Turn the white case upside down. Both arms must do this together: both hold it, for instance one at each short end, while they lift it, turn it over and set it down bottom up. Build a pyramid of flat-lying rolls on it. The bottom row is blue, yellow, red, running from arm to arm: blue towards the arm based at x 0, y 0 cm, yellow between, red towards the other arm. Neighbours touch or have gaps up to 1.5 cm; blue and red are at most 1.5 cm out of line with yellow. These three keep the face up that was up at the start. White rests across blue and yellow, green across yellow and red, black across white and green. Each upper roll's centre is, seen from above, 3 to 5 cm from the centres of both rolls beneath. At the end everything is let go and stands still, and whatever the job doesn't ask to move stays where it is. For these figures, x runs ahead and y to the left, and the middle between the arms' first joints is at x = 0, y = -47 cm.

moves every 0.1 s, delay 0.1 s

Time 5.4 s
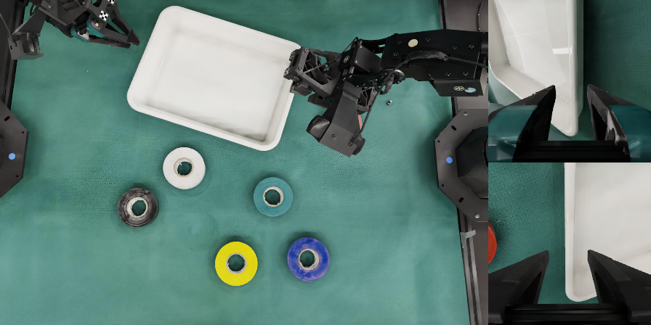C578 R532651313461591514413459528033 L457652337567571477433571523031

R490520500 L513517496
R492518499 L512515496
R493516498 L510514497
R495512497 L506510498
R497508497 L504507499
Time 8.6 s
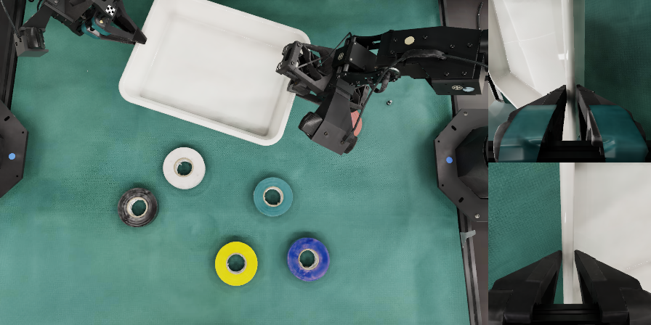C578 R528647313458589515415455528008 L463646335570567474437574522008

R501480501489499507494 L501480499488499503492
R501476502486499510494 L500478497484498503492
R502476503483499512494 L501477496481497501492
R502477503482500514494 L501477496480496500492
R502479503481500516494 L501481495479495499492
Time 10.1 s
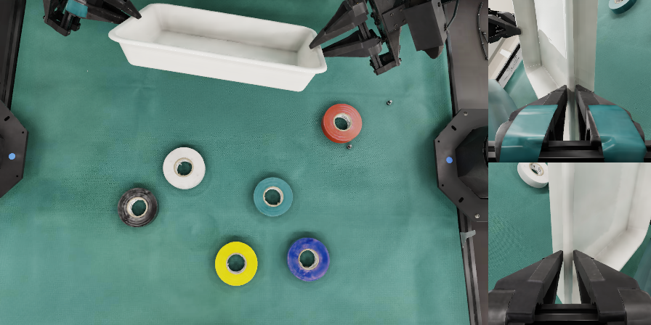C578 R533625321414542471450443565006 L466623331585528455448563443007

R505497505478511512495 L499501497477488497493
R504498505477512511495 L499501498477487498493
R504498505478513511494 L499501499478487498493
R504499504478514510494 L499503498478488498493
R504500504478515509493 L499503499479488499492
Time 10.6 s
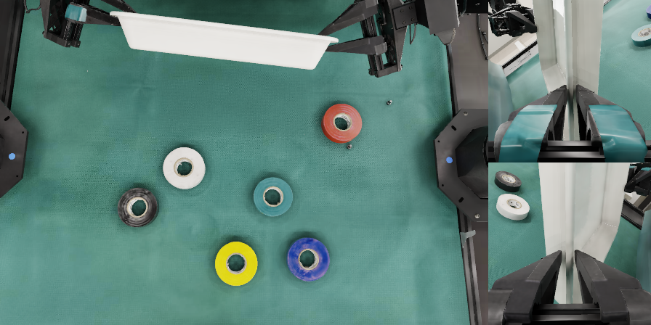C578 R534623322405519476470456585008 L467621330593511464463544418008

R504501503478516508493 L498504499479488499492
R504502502479516507493 L498505499479488500492
R503503500479516506492 L498505498480489500492
R503504498479516505492 L498506498480489501492
R503504497479516504491 L498506497480490501492
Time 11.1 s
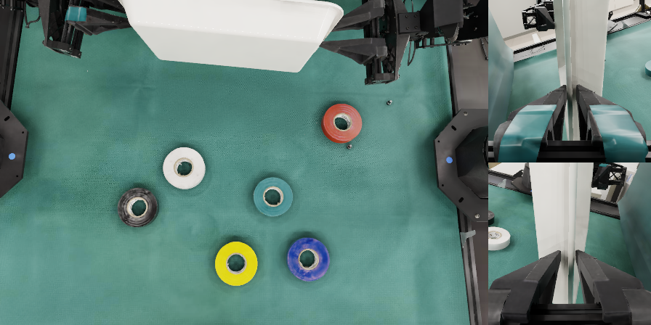C578 R535622324400504496495479598010 L467620331598501479480519404009

R503504498479517504491 L498506496481490502492
R504504499479516503491 L498507495480490503492
R504504499479514502491 L498508494480489504491
R504505499479513501490 L499509494479489504491
R504507499478513500490 L499510494480489505491
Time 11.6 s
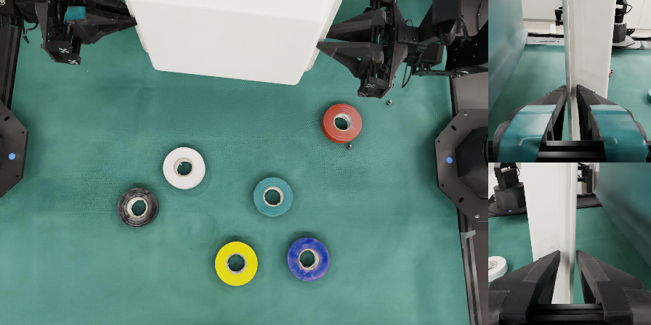C578 R535623324402502518518508598011 L466621333600500497497490401009

R504508499479512499490 L499511495480489506491
R503508499479511499491 L501512492480491506500
R505511502479511497491 L502512490480492507500
R505512502479510496491 L502513491480492508500
R503513499479508496500 L503513491481493508497
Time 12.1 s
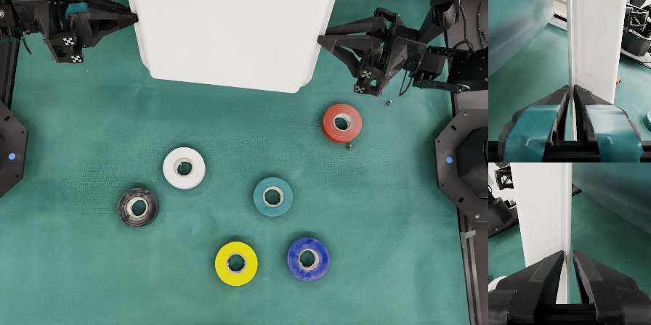C578 R536624327407511535536538585004 L466623335598509516519461410004

R502513498480506495500 L502514493481492508497
R501512499481506495500 L501516495481492509496
R499512500481505495500 L500516498481491510496
R499512501481504494497 L499518500481492511496
R500512504481504494497 L500517501482492511496
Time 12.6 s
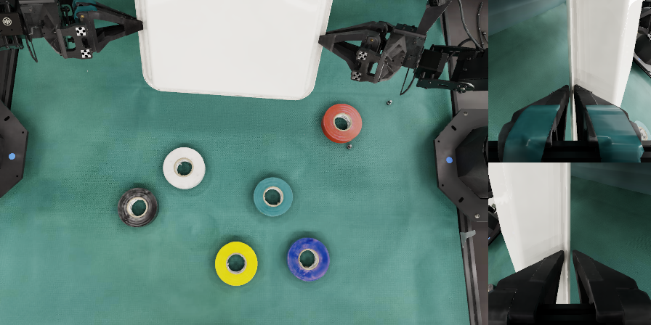C578 R537629328413529540549560564004 L466627334593526525536439429004

R501513506482504493497 L501517502482493511496
R501515508482503492497 L502517502482494511496
R501514509483502492497 L502518502484495511496
R501516509484501492497 L502518503485497510496
R501518508485500493497 L503520502486498510496
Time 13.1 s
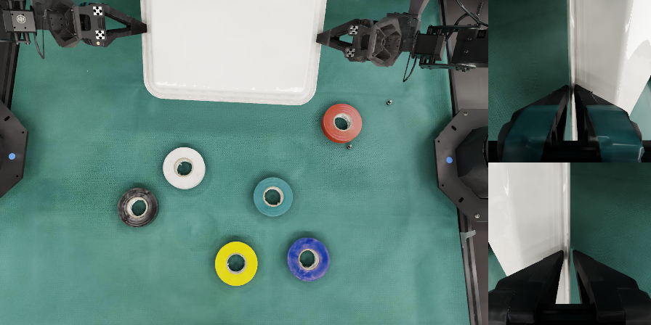C578 R538634331419548534559571538005 L466633335585546526553427457005

R501519507486499493497 L502521502486499510496
R501521506485498493497 L502524502485500510496
R501523506483497492496 L501526502484500510496
R500527504482497493496 L501530502484501509496
R500528503484496494496 L501531502486502508495
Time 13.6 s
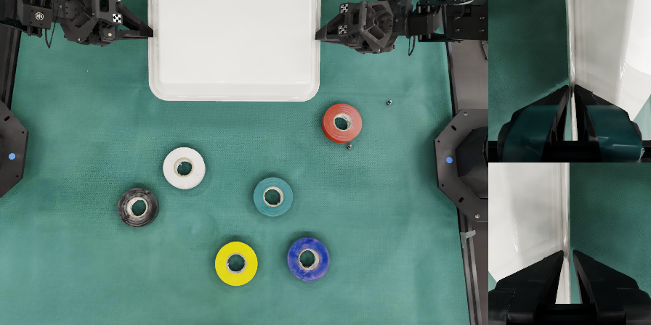C578 R539641336425563521566573517005 L467641337578560517562424482005

R500525500486496495496 L500527501488502507495
R499521498489497497496 L500523499491503505495
R499518496492497498496 L500520498494504504495
R499516495493497499496 L500518498495503503495
R499514495493498499496 L500516497496503503495
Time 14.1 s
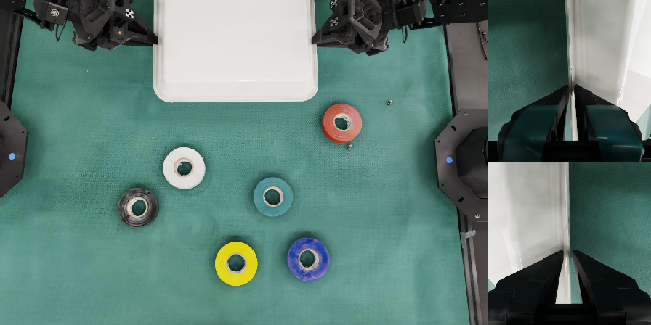C578 R540650338428569509569572505005 L468649338574566506567426495005

R499512495494498499496 L499514498496503502495
R499512495494498500496 L499514498497503502495
R498512495495498500496 L499514498497503502495
R499510495495498500496 L500512498497503502495
R499507495497498500496 L499510498499503502495
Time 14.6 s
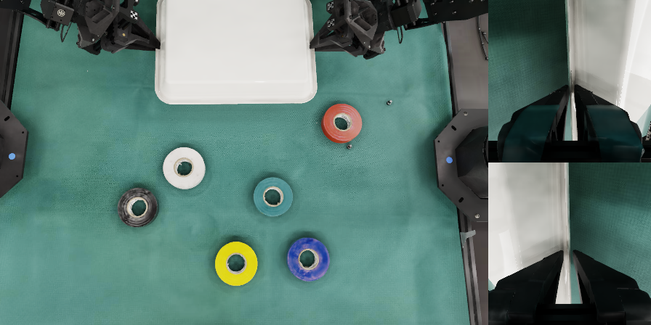C578 R540654338428569504569572500005 L468653338574567502567426500005

R499504495 L499507498500503502495
R499503495 L499505497501503501495
R499503495 L499506497501503502495
R498503494 L499506497501503502495
R498502495 L499505498501503501495
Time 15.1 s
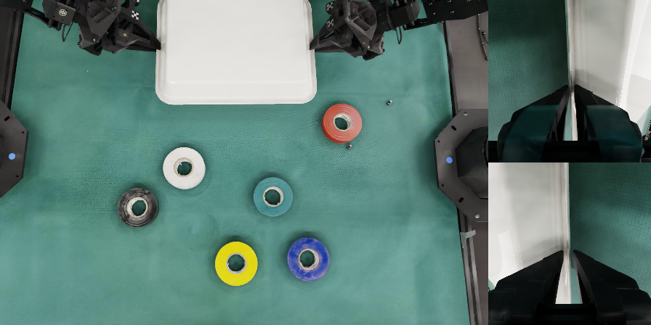C578 R540655337428569503569572499005 L468654338574568501568426501005

R499502496 L499504498
R499501497 L499502498
R499500498
hold
hold
hold
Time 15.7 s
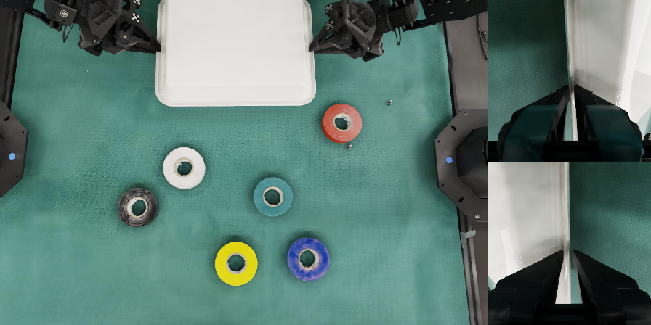C578 R540655337428569502569572500005 L467655337573568500568427499005

hold
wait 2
R500507499500500498496 L500507500500500502495
R500514499500500497496 L500513499500500503495
R500519500500500495496 L500520499500500505495
R501522501500501495496 L501521500499499505495
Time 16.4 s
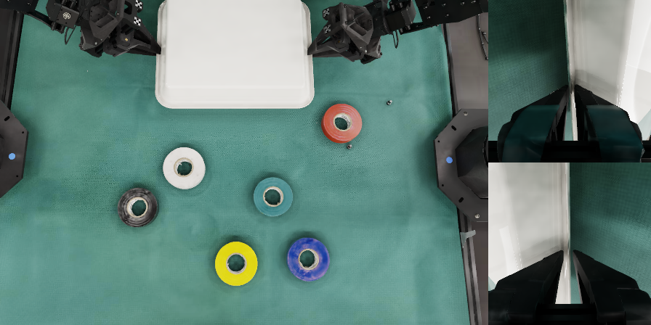C578 R539658336429571501571571500005 L467658337571570499570429498005

R501520502500501495496 L501519501500499504495
R502518503500501496496 L502516502500499503495
R502514504500501496496 L502512502
R502511504500501497496 L502509501500499502495
R502507503 L502504502
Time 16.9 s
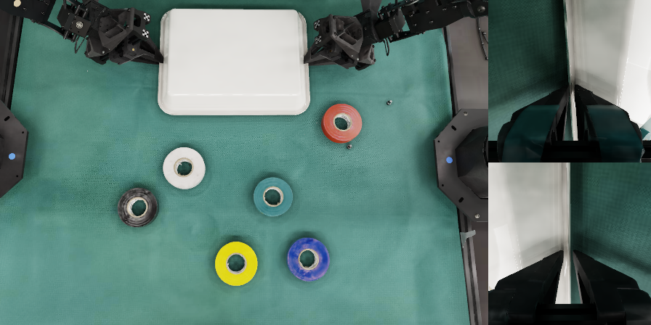C578 R539665336434575500575566500005 L467665337567574499574433498005

R503504503 L502501501
R502501503501501499514 L502500502500499501514
R503502503501501499511 L502499502500499500510
R502501503500501499508 L502499502499499500507
R502502502
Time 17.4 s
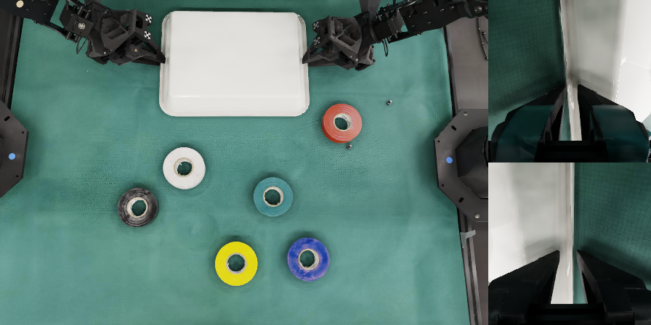C578 R539666336434575500575566500012 L467666337567574499574433497011

R502502502 L501500502
R501501502 L501500501
R506501502 L497501501498497500500
R510502502 L493500502
R514495502 L488495501
R519490502 L484489501
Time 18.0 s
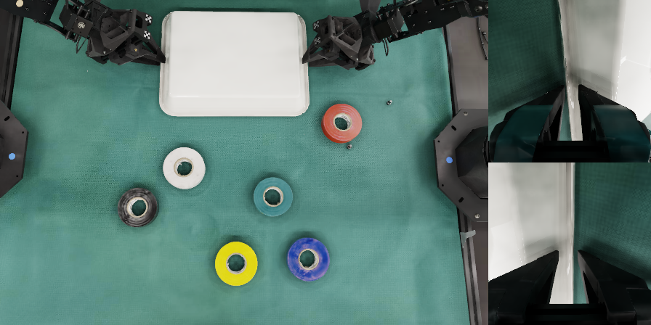C578 R540666336434575500575566501014 L467665337567574498574433496013

R520484502504499498500 L486484502504497500500
R519481502507496497500 L489482502508498499500
R520478497511491495500 L495479497513500499500
R523477492513488493500 L499478491516502499500
R524480487514486492500 L504479483518505499500
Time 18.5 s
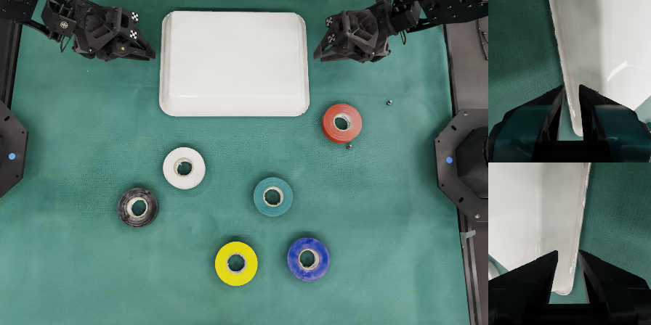C578 R544657334436577500576563513015 L464658336568573506573434486014

R523485482514485491500 L507481479517507499500
R521490478513484490508 L510484477516508500500
R521494477513484490508 L512486475515509501500
R520497477513484490513 L514489473515510502500
R519500478513484490509 L516490472514511502500
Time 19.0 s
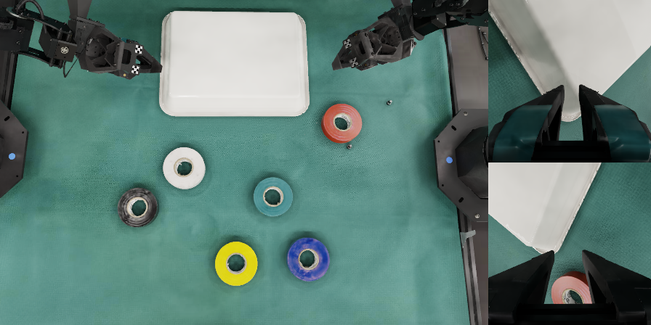C578 R551649325445584501575549544024 L469650325570570514567442454014

R518503479513484490511 L516492470512511503500
R517505480513484490507 L518492470512511504500
R513505489509490493500 L513493482508506502500
R511507491508490494500 L516493482508507502500
R512509490508489492500 L519493480509508502500
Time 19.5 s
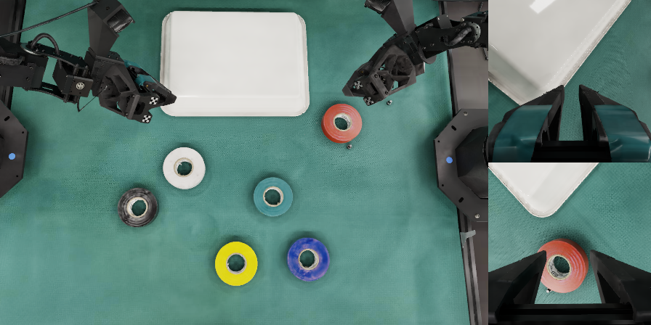C578 R555648316456590503566531568037 L476648311569571513557457430014

R510509491507491494500 L517494482507507502500
R508510491507490493500 L517496479508507502500
R508512492508489492500 L520497478510507502505
R508511493506490493500 L518497480509506502505
R507514496506490492500 L520498477510507502506
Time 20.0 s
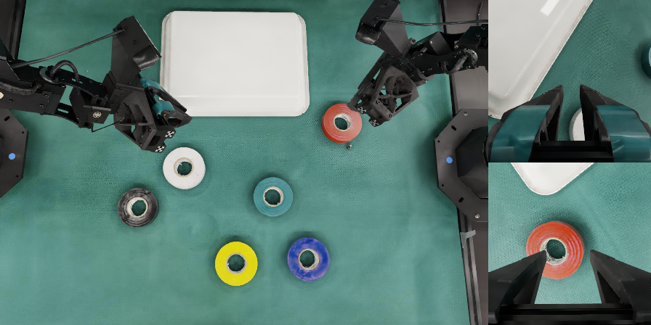C578 R557650310463593505555517582037 L484645300568572512547470417017

R506517498507490491500 L522497476511508502500
R505517498506491491500 L521497478510507502500
R503514501506492493500 L522498476509506503506
R501512504506493494500 L523499476509505504506
R499510505506493495500 L523499475509505504500
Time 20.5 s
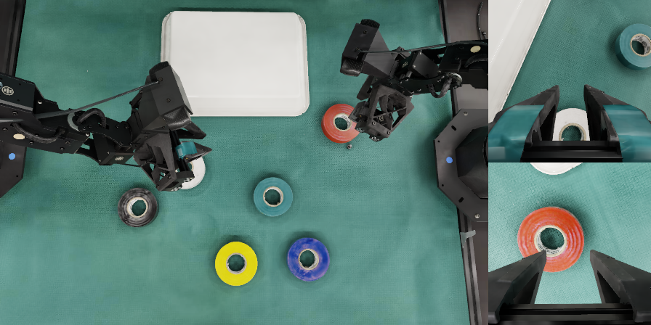C578 R559655308474596508542504591037 L493645288567573514534487407025

R499507504504496497500 L523499472508505505506
R499504504 L525499472508505505506
R499502505 L526499471507504506500
R499502505 L518499482504501504500
R499502505 L518499481503501504505
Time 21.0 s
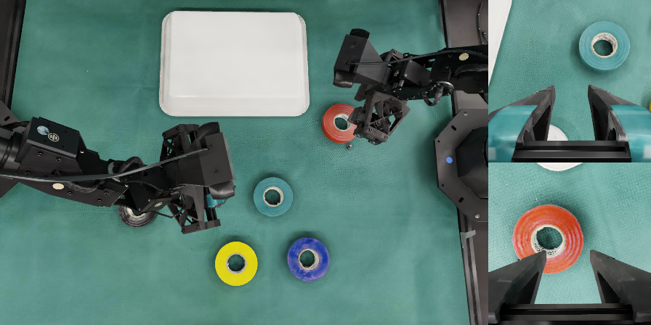C578 R559657308477597510537499593037 L502645274563576517521504402032

R499502505 L522499478504502505505
R499501504 L525499473505503506500
R501501503 L517498479502502504500
R501500503 L518498480501501505500
R501500502 L523500478501502506500
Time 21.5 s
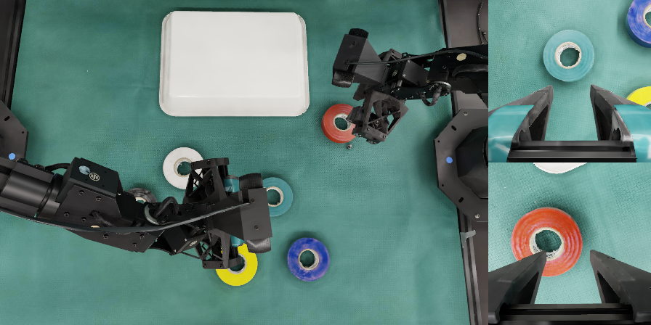C578 R558657308477597511537499593037 L510647263557580518512513402036

L527500473502504508500
L519498480500502505500
L519498479499502505500
L523500477498504507500
L526501473498506508500
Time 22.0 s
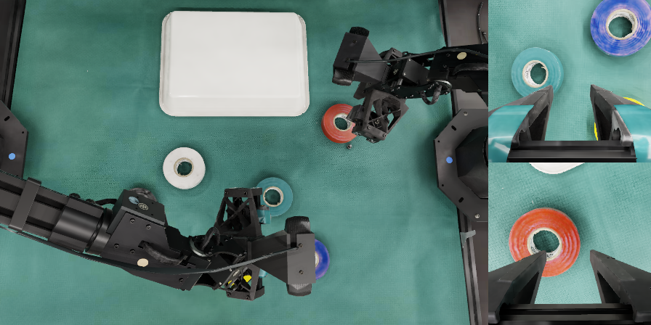C578 R558657309477597511538499593037 L518649252548586516500518402036

L525502471496507509500
L523502474495507508500
L520500480495505507500
L515496488496502504500
L513496492495502503500
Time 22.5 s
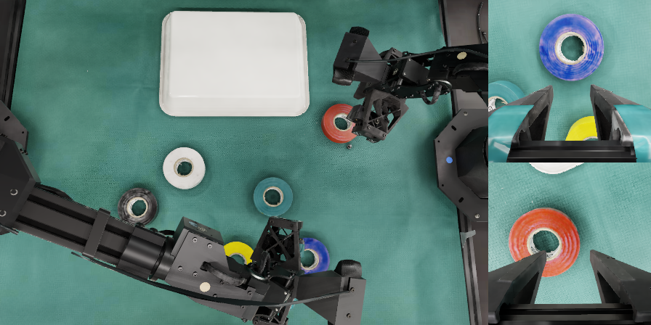C578 R558657309477597511538499593037 L527654240537593507483514402036

L513496495495503503500
L512497496495503503500
L512495499495502503500
L512494502496500502500
L510492504497499500500
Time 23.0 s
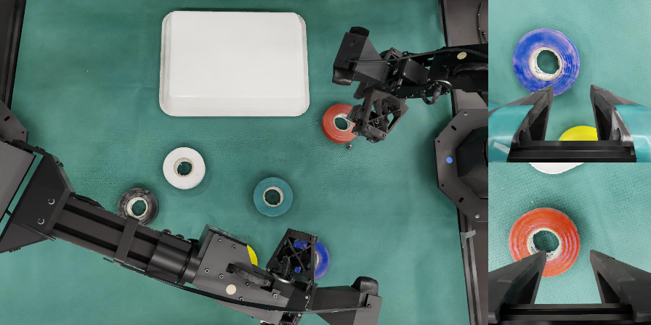C578 R558657309477597511538499593037 L529657235530596499472508404036

L509493505496500501500
L509494504495502503500
L509495504494503504500
L508493506496501502500
L508490507497498500500
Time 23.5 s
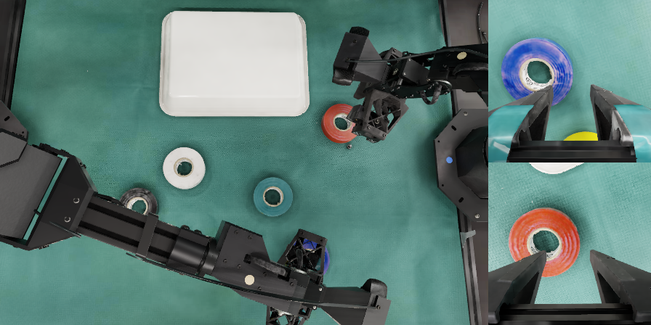C578 R558657309477597511538499593037 L530660233523597493464502407036

L507488507498497498500
L506488506498496498500
L506487507498496498500
L505488507499496498500
L505489507499497499500
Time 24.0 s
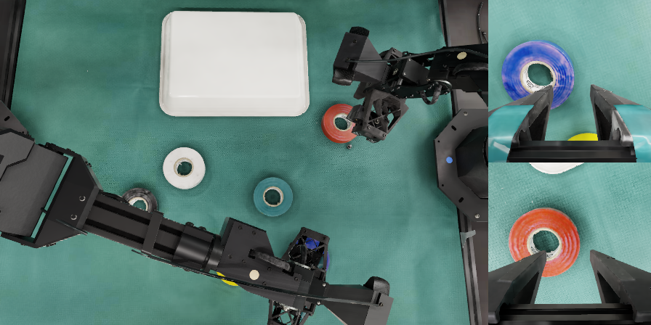C578 R558657309477597511538499593037 L531660234522597492463501407036

L504489504499497498500
L503490501
L502491499
L500494499
L499498499
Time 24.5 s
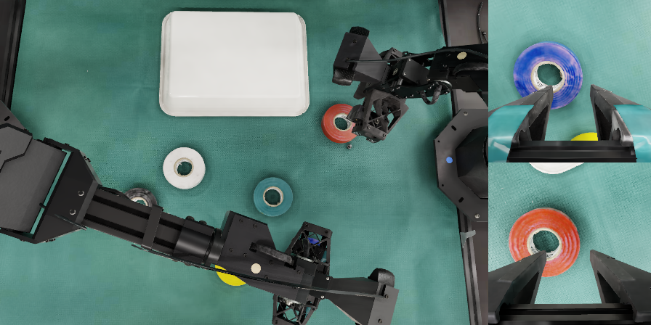C578 R558657309477597511538499593037 L532658235524597492466500406036

hold
hold
hold
hold
R499507500
R499514500
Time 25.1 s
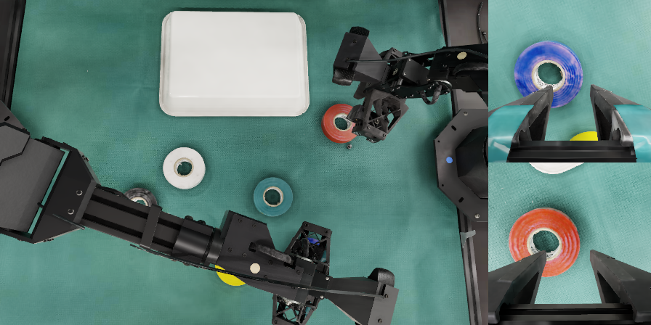C578 R558657309476597511538499593037 L532657235524597492466500406036

R499518501
R499518501
R498515501
R497513501
R498508500
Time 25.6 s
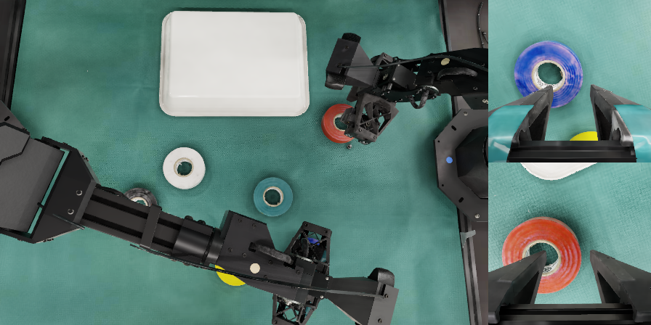C578 R557663310476596511538499593037 L532657235524597492466500406036

R499504500
R499502501
hold
R499501500500500499472
R500501500500500499472
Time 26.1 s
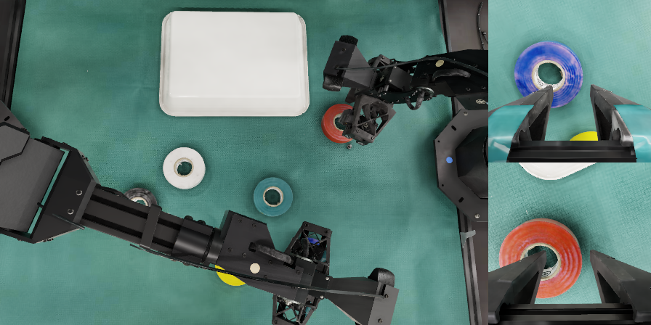C578 R557665310477597511538499593031 L532657235524597492466500406036

R499501500500500500484
R499500500500500500488
R499500500500500500488
R499500500500500500488
R499489500
R500479500
R496459502500501501490
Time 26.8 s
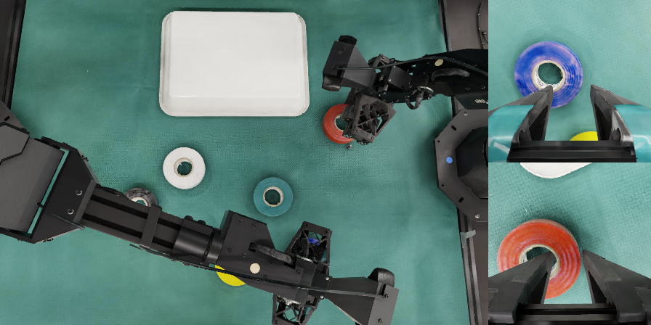C578 R557664310478597511538498593023 L532657235524597492466500406036

R494444505500502501490
R490436509500503502490
R487434513501504502490
R480438520501504501490
R475441526501504501490
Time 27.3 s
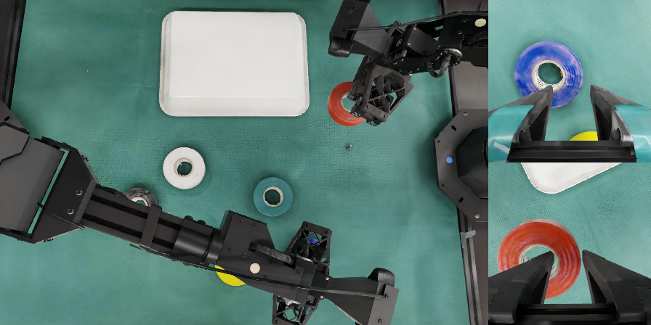C578 R553641313479597511540498591023 L532657235524597492466500406036

R472457531500504501490
R471473531500504501490
R471483531500503501490
R480488520
R480497520501502501490
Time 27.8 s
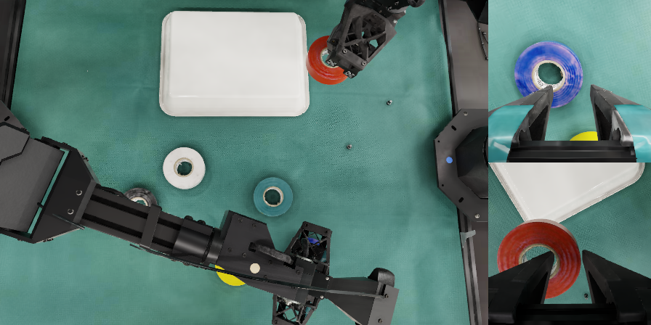C578 R542628325480597512546499589023 L532657235524597492466500406036

R477504523
R472508528501502502490
R480503522501502502490
R482509519501502502490
R482515518501502502490
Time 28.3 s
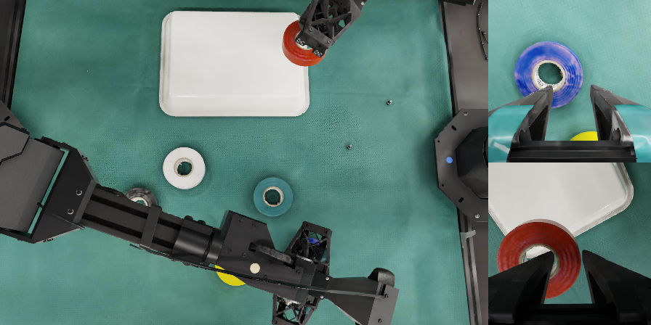C578 R534632334481597512549499587023 L532657235524597492466500406036

R482518517502502502490
R485514516502502503490
R489511512502501503490
R492508509501501502490
R494506506
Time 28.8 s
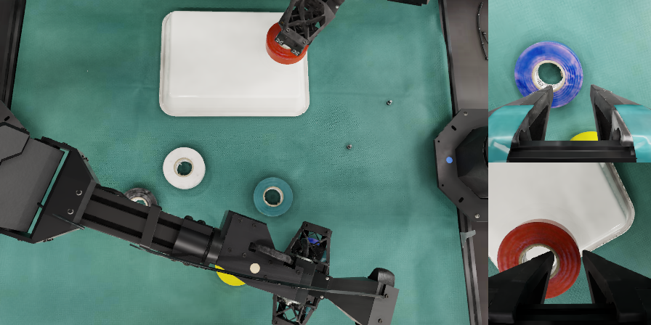C578 R528643340481597513550498586023 L532657235524597492466500406036

R495503505
R495501504501501503490
R496500504502501503490
R497501504
R498502503
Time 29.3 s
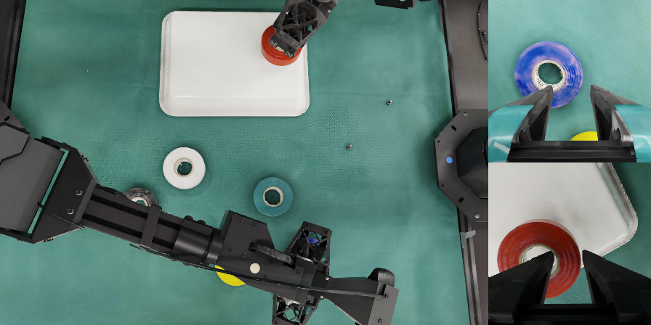C578 R527647341480597514551498586022 L532657235524597492466500406036

R500503502
hold
R501498501
R501496500
R501496501
